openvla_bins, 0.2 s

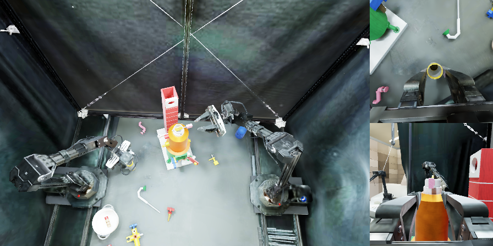R 61 8 1019, -86 16 -48, -36 -85 37, 31. L -282 208 1166, 39 62 68, -53 75 -39, 36. Camera 1226, 4 -44 -90

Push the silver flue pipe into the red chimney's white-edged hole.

128 128 128 128 128 128 131 128 128 128 129 128 128 0
